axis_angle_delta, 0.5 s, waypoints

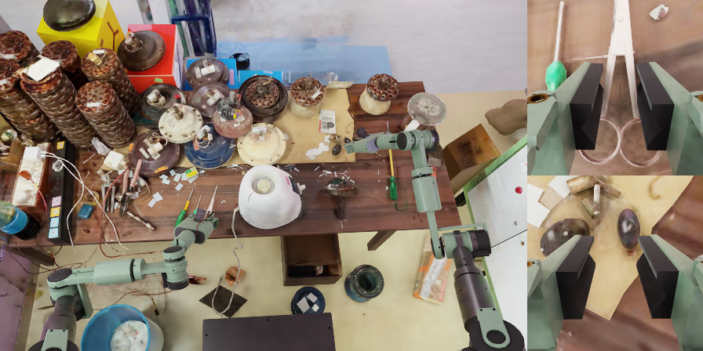R 741 -342 59, 45 21 -87, 42 -91 0, 28. L 499 192 38, 56 -15 -81, -27 -96 0, 21. Camera 63 15 1348, 40 -2 -91, -5 -100 0

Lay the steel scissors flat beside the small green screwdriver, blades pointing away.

right position: 3.0 -0.5 -3.9; rotation: -0.01 0.20 0.98 2.5; gripper: 2.9
left position: 0.0 0.1 -1.8; rotation: -0.34 0.61 -0.72 0.8; gripper: 0.9
